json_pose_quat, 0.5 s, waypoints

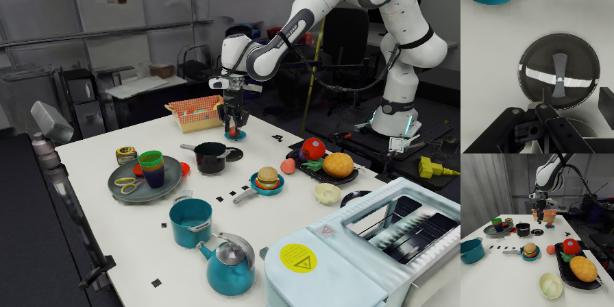R 602 -309 101, 7 3 -100, -23 97 1, 47. Camera 1254 546 622, -52 -69 -50, -80 60 -1
{"arm": {"position": [0.602, -0.309, 0.101], "rotation": [0.034, -0.115, 0.993, 0.010], "gripper": 0.047}}

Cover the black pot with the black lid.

{"arm": {"position": [0.609, -0.313, 0.105], "rotation": [0.053, -0.119, 0.991, 0.006]}}
